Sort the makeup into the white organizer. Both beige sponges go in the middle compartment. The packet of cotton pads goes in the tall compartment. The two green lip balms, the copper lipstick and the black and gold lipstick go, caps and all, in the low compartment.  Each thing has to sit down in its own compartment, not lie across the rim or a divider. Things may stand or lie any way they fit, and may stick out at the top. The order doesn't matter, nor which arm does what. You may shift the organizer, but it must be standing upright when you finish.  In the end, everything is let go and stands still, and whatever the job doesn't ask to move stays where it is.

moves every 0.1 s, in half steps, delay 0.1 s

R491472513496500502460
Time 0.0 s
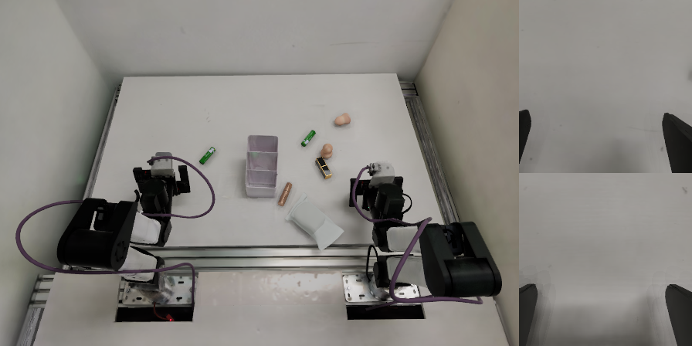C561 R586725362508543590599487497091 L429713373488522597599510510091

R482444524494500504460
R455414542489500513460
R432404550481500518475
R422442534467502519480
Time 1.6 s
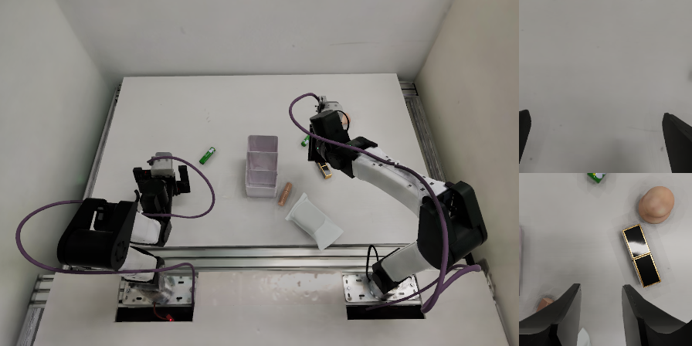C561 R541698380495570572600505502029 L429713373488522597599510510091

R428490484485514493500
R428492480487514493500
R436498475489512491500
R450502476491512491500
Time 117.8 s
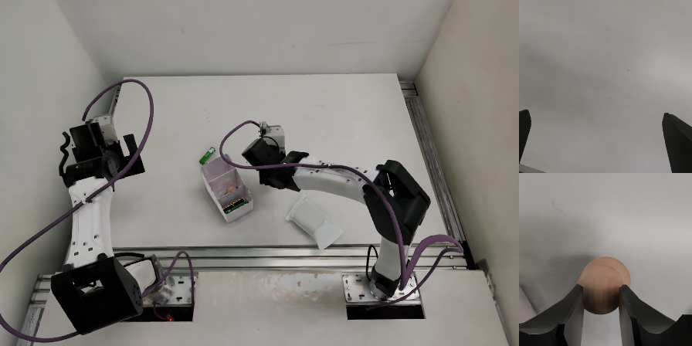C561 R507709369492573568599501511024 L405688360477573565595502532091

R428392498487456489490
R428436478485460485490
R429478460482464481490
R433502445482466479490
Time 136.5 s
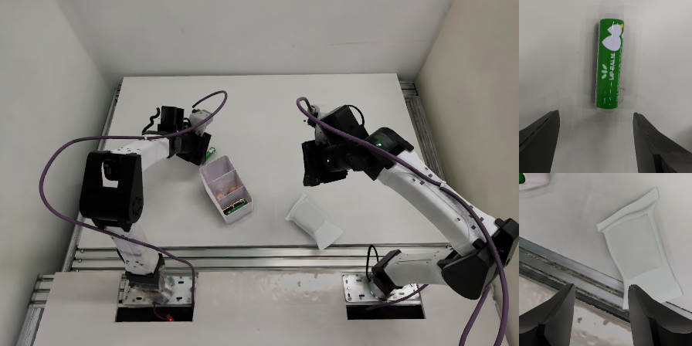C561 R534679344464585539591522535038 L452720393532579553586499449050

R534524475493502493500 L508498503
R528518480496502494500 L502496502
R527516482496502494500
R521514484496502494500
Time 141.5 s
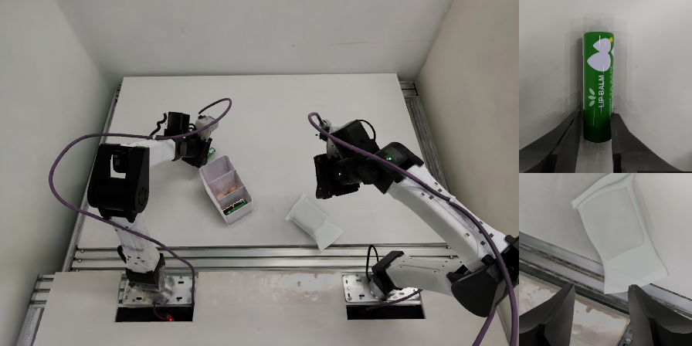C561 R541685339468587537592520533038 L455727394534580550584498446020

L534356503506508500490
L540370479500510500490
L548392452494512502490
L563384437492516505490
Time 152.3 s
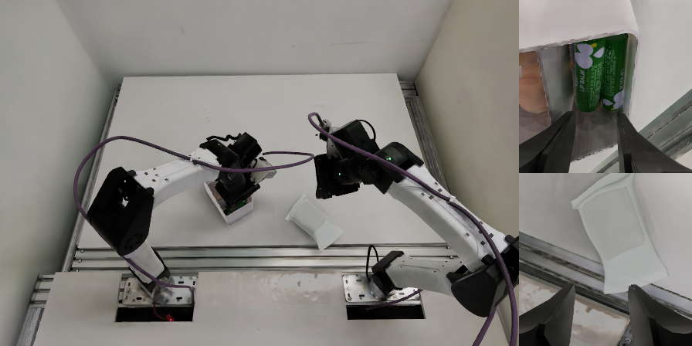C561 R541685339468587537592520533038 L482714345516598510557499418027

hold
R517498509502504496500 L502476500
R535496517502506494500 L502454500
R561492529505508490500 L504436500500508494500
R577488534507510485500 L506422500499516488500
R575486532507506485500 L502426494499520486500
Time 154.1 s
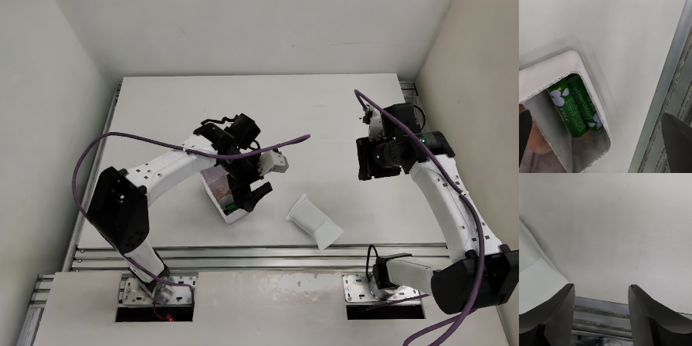C561 R571686352489588546598503518038 L496702344546588492519481404089

R505496510506500498500 L595484504502552452500
R505496508 L595482504502552450500
R502496506 L594480500502552450500
R502498506 L592480499500552450500
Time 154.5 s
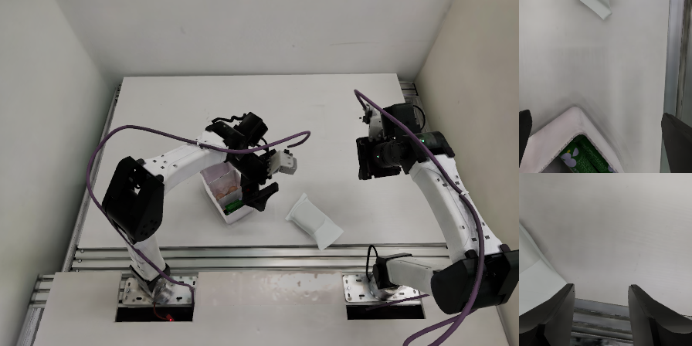C561 R572685353490588546598502518038 L507704345558579479496478403089

R502498504 L592480497500552450500
L592480493500552448500
L589482487500552448500
L583486483498552450500
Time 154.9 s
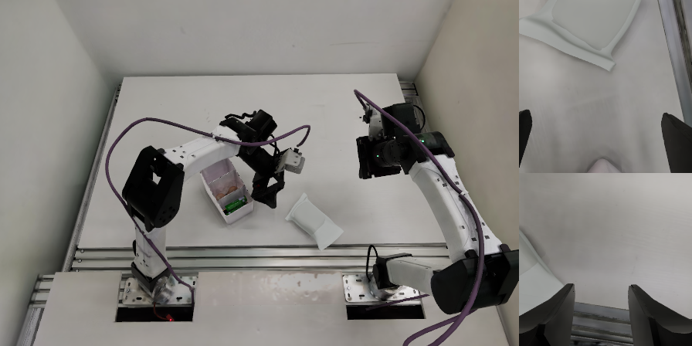C561 R572685353490587548598501518038 L517705348566567466472480406089

L577490480498550454500
L558502475494548456500
L540508471493542462500
L528506470493536466500
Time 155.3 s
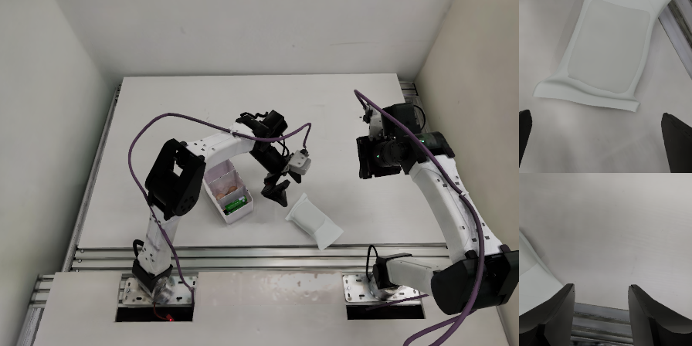C561 R572685353490587548598501518038 L527709349569555452451487414089

L518500470494530470500
L514492475494526472500
L512490479494522476500
L509490481492520479500
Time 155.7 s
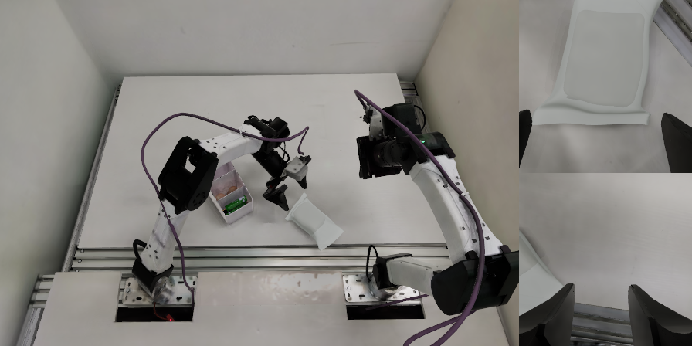C561 R572685353490587548598501518038 L529713347567548443438493422089

L506494479490518481500
L504494480490516481500
L505490482491514483500
L503484484491510487500
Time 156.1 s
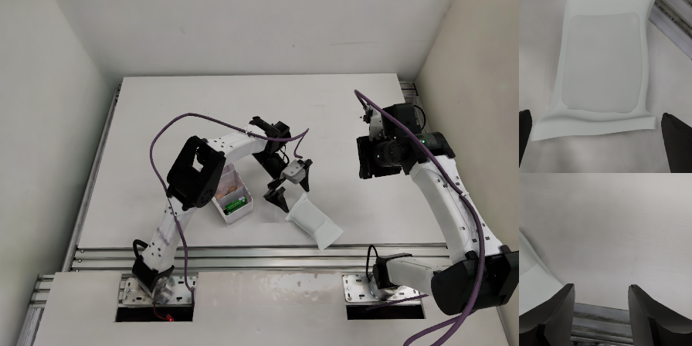C561 R572685353490587548598501518038 L530716346565544438432497427089

L503476488491506489500
L503474488491502493500
L503474490489500493500
L503476490490500495500
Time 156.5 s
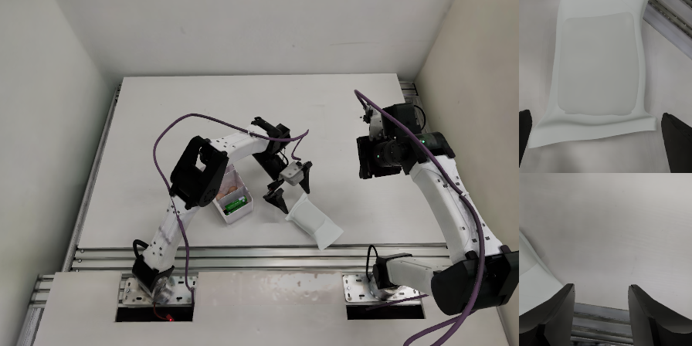C561 R572685353490587548598501518038 L530716345564542435429499430089

L503478492492500495500
L502486494494500496500
L500496496
hold
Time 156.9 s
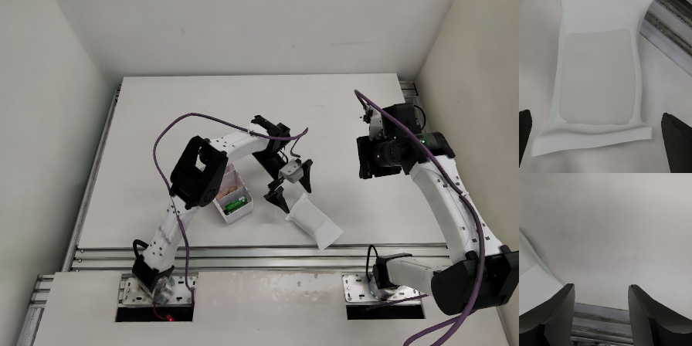C561 R572685353490587548598501518038 L530713344565538434429499430089

hold
hold
hold
hold
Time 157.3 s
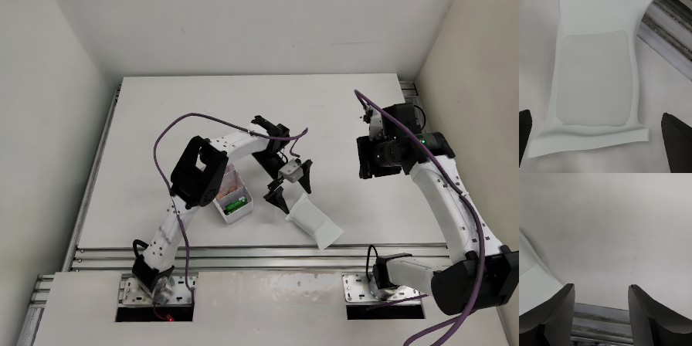C561 R572685353490587548598501518038 L530713344565537433429498430089

hold
L510516495
L519528488
L521546486
L517558483
L516558479
L514550479
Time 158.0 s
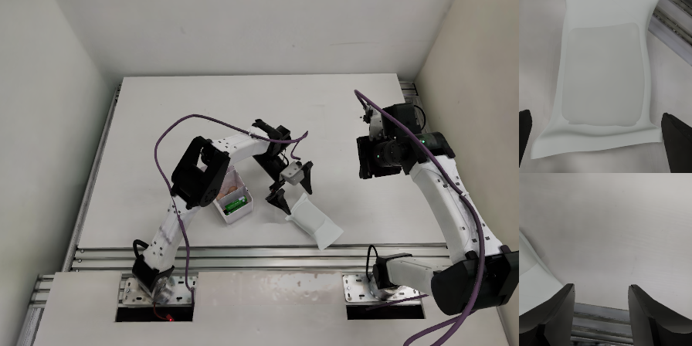C561 R572685353490587548598501518038 L532718345566538435430500429089

L513540483
L509534483
L507532483
L505534482
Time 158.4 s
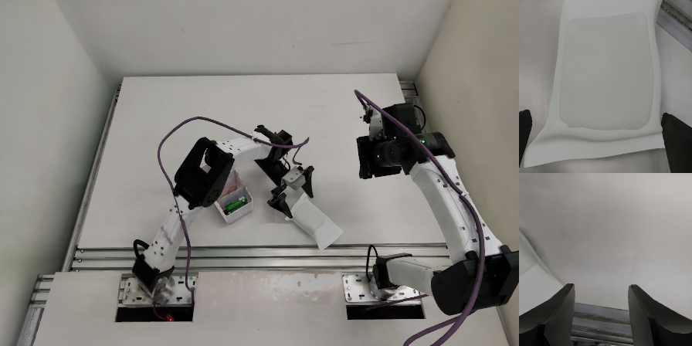C561 R572685353490587548598501518038 L533722345566538435430500429089

L505528482
L503528482
L502526480
L502524480496500504491
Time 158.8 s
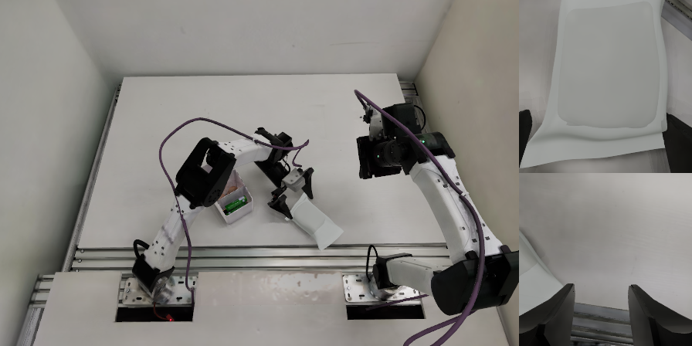C561 R572685353490587548598501518038 L533725345566538435430501429089

L502520480496500504491
L502516480496502504493
L502510480
L503508482
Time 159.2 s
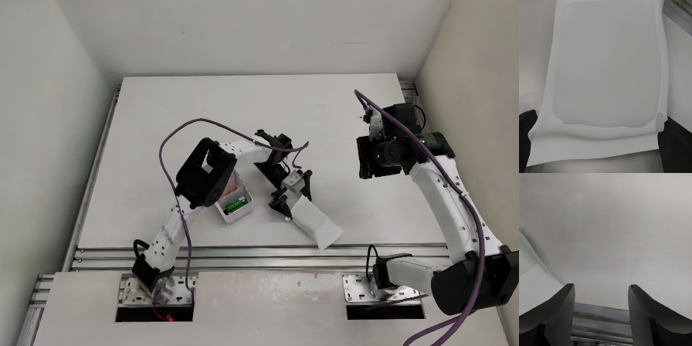C561 R572685353490587548598501518038 L533727344566538436430500428081

L503508482
L501508488498500502488
L498506494498500502488
L498500502500498500491
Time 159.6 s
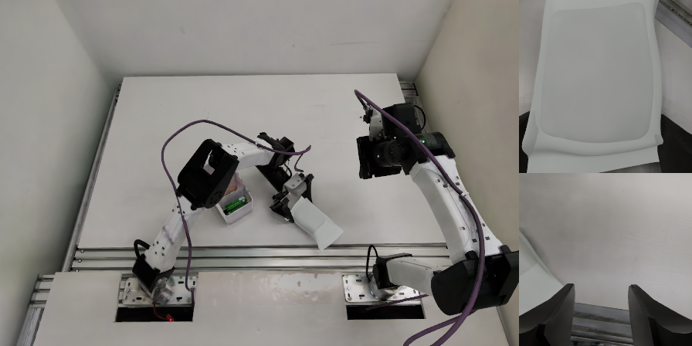C561 R572685353490587548598501518038 L534728342565538434429498429074

L500496506
L500496506
L498496504
L498496504502500500460
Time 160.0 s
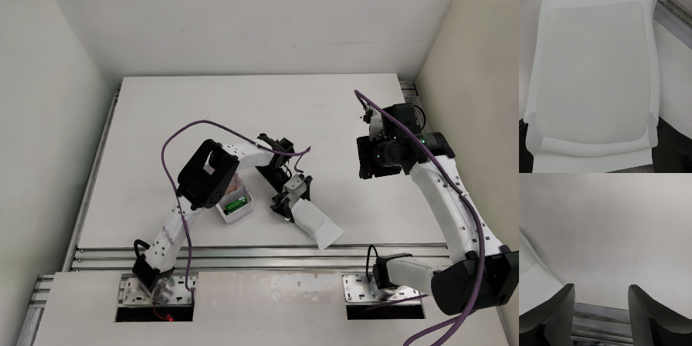C561 R572685353490587548598501518038 L534728341565538434430497429070

L498496504502500500460
L498496504502500500460
L498496504502500500460
L498496504502500500460
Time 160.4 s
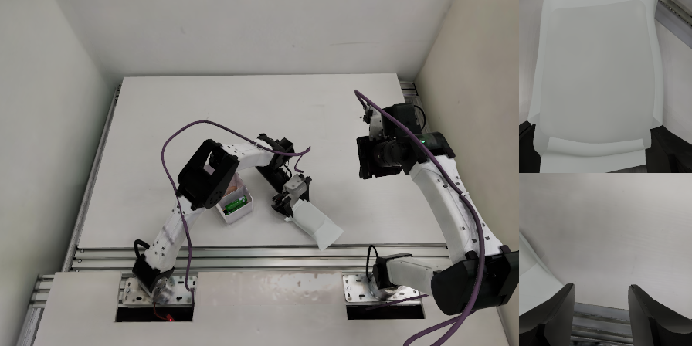C561 R572685353490587548598501518038 L534728341565538434430497429061

L500496502
hold
hold
hold
L500496502
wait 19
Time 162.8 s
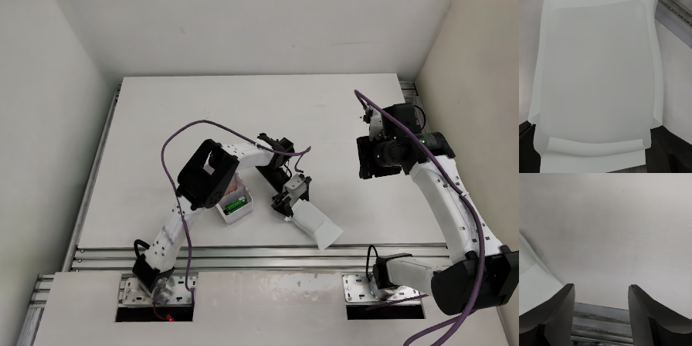C561 R572685353490587548598501518038 L534728342565538434430497429061

hold
L500470506506500500490
L499444510510500501490
L492420525526502504490
L487406533539502507490
L475412540545502512490
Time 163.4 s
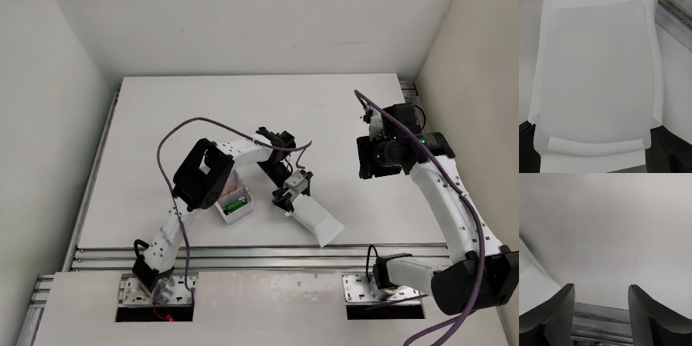C561 R572685353490587548598501518038 L534720344564544437429503429061

L467426541550502518490
L459440541550502522490
L453450542550500526490
L447452544550498526490
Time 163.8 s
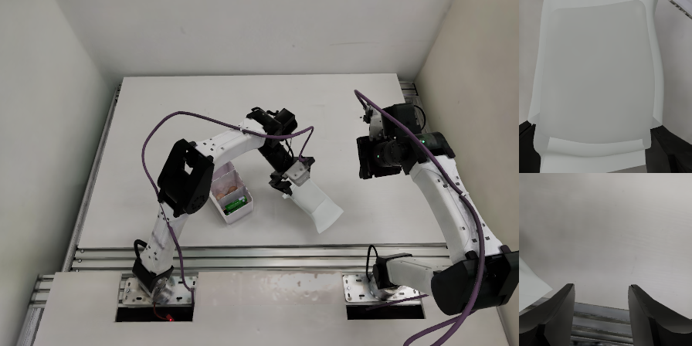C561 R572685353490587548598501518038 L531705350562561451429517432061

L444448547552498526490
L440444549552496528490
L436444551552496528490
L432444552551494530490
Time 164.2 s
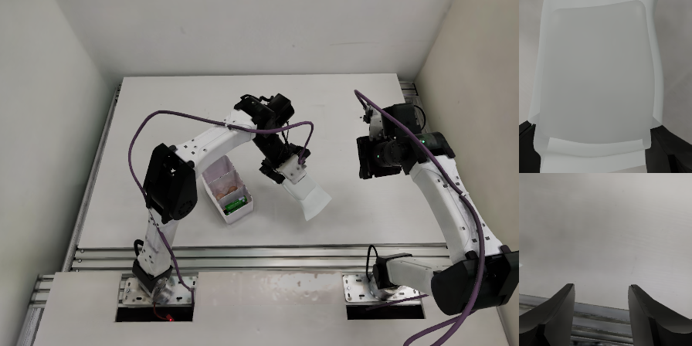C561 R572685353490587548598501518038 L523694356555578469428526436061

L426448550551494532490
L422450548549492534490
L418450549549492536490
L412452549547490540490
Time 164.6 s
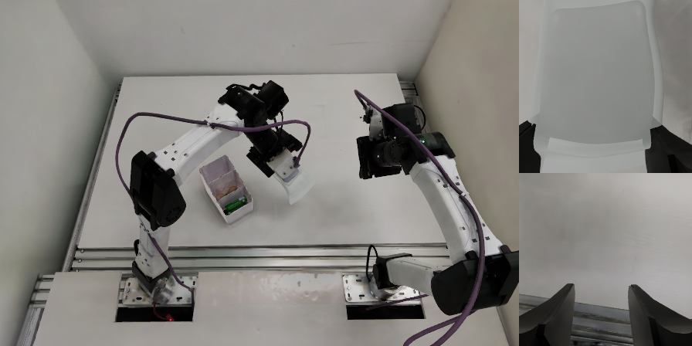C561 R572685353490587548598501518038 L513684362545589491426531440061

L410452549548490542490
L405458544544488545490
L405462540540490545490
L426474532531492536490
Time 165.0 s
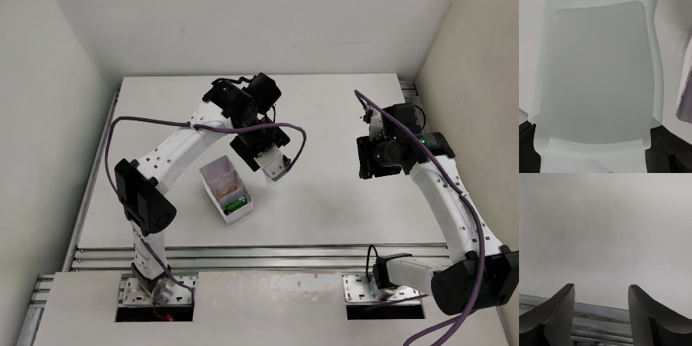C561 R572685353490587548598501518038 L500675367529595513424531443061

L424482526527494540490
L418486523526492544490
L433496517519494539490
L424512506513496543490
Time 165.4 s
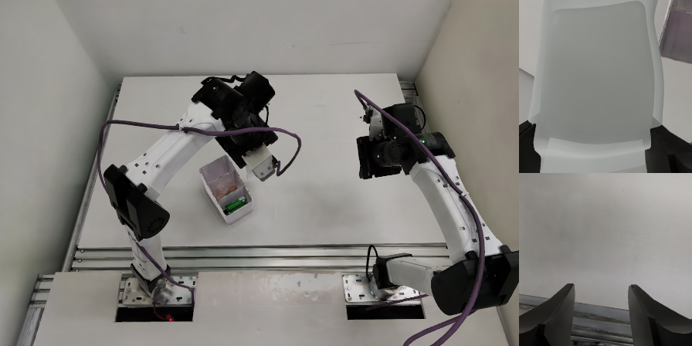C561 R572685353490587548598501518038 L490670370513596526422526444061

L424528498508496546490
L434536497503498542490
L448540496499500534490
L459542495496502528490
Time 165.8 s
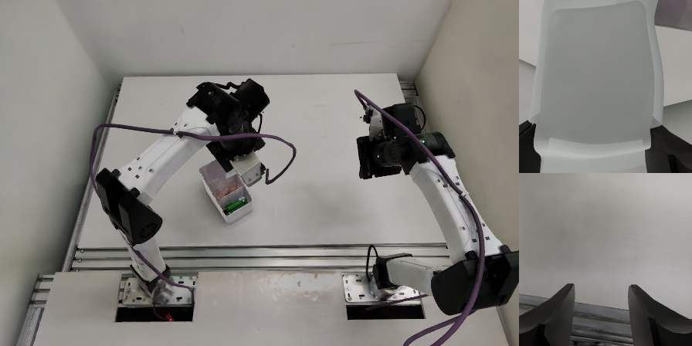C561 R572685353490587548598501518038 L480671368497595530420516442061

L465544491494502525490
L471542492496502522490
L475536494496502520490
L478534498497502518490
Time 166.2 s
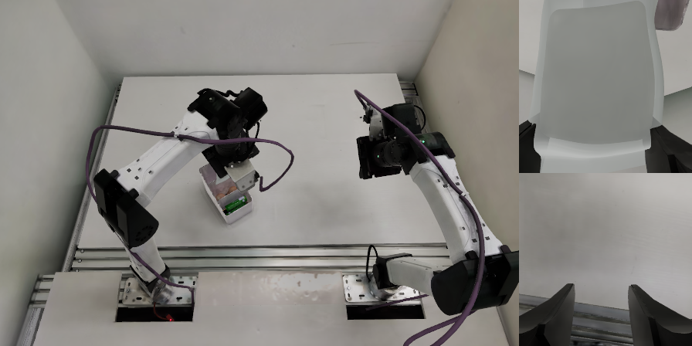C561 R572685353490587548598501518038 L475674365489596527419508442061

L482532499497502516490
L482532499497502516490
L484530499497502516490
L484530501497502514490
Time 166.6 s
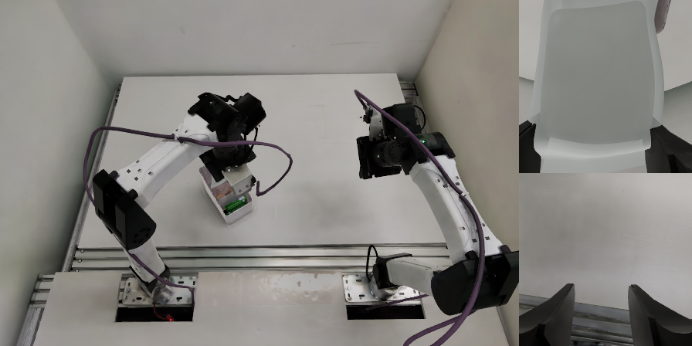C561 R572685353490587548598501518038 L473677364486596526419503442061

L488526503497502514490
L490524505499502512490
L493520507499502510490
L493520507499502510490
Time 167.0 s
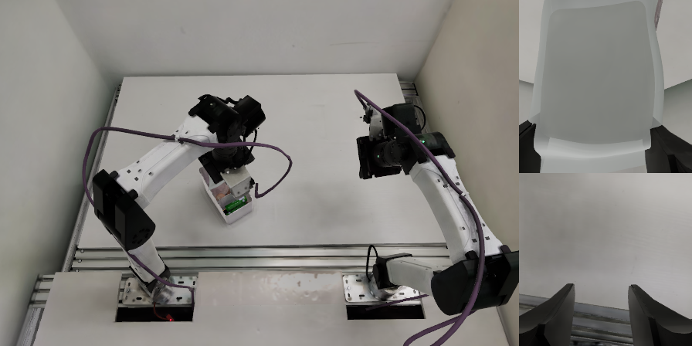C561 R572685353490587548598501518038 L472678363484595525419502442061

L494520506499502510490
L496520506499502510490
L496518506499502508490
L499514508500502506490
L503512508
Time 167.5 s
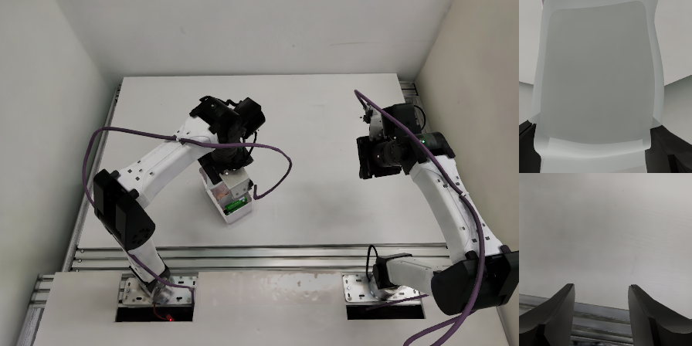C561 R572685353490587548598501518038 L470679363481595525418499442061

L504510506
L504508504
L502506502
L502506502
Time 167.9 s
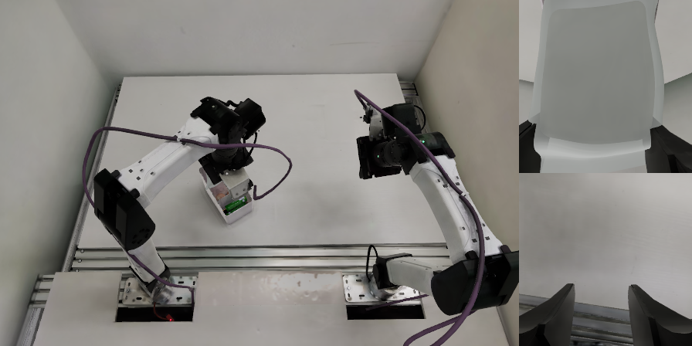C561 R572685353490587548598501518038 L470679364481595526418499443061

L502506500
L502504500
hold
hold
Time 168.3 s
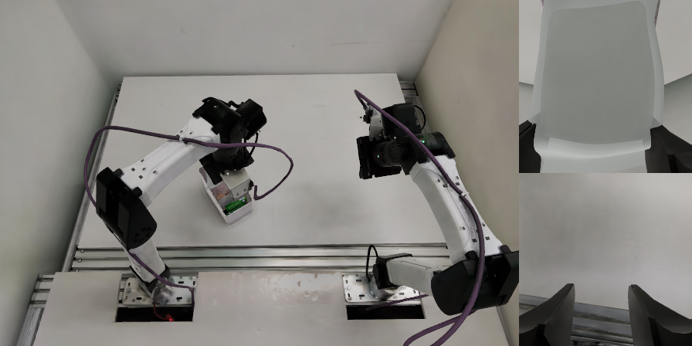C561 R572685353490587548598501518038 L471680364480595525418498443061

hold
L500502498504500504490
L498504500509500507490
L500510500509500507490
L502510500508500503490
L502508500508498499490
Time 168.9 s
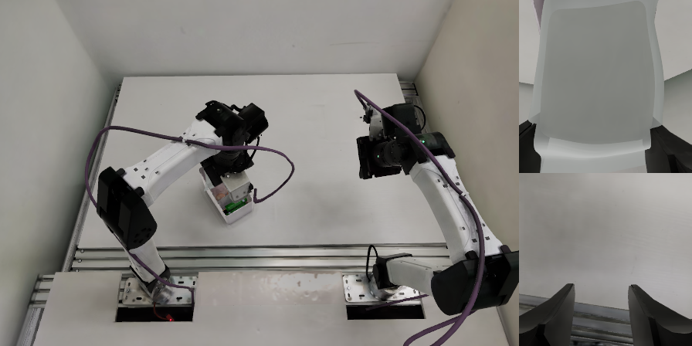C561 R572685353490587548598501518038 L470682364477594526417495444061

L500510502506498498490
L502508500506498496490
L502502500506498496490
L498500502506498496490
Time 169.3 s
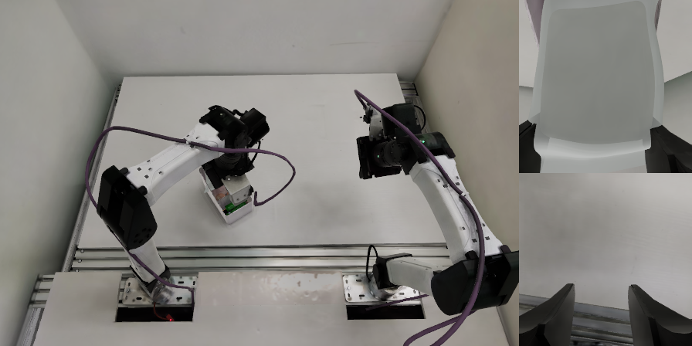C561 R572685353490587548598501518038 L470685364476593527417495444061

L496496506506498496490
L493496509506498496490
L489496513506498496490
L489494511506498498490
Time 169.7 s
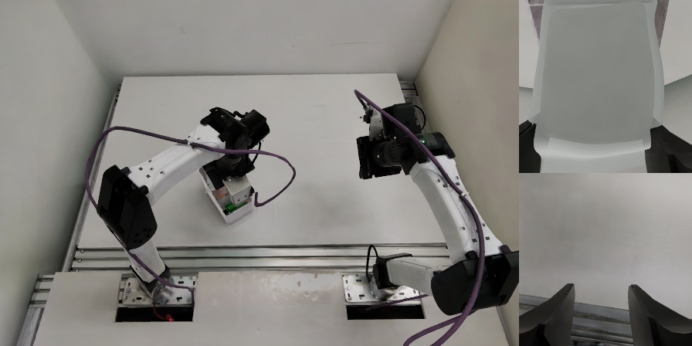C561 R572685353490587548598501518038 L471687365476593527417495444061

L487494511
L487492513
L489498511
L489500509
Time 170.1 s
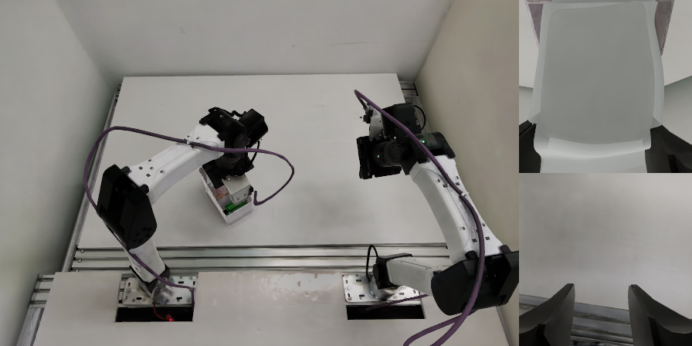C561 R572685353490587548598501518038 L470688366477593528418496443061

L490506505
L492506503
L492508503
L494506504
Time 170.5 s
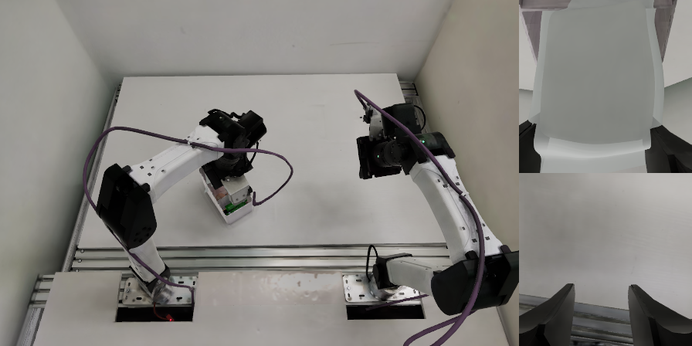C561 R572685353490587548598501518038 L469690367476593528418495444061

L494506504
L494502504504498496490
L494502502504498496490
L496502502504498496490
